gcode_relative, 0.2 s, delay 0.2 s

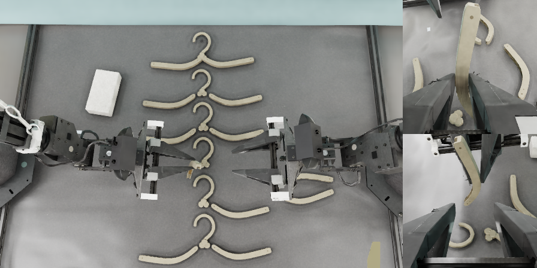R -9 -76 141, -3 97 -24, 100 2 -2, 33. L -9 16 110, -2 -98 -20, -99 4 -13, 10. Camera -154 -12 818, 28 1 -96, 2 -100 0

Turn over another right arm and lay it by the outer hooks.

T1 G91 G1 X-10.1 Y-33.4 Z-14.8 A-14.5 B-1.0 C2.6 S33.7
T2 G91 G1 X-9.5 Y4.3 Z-5.3 A8.2 B-14.6 C-9.1 S0.0
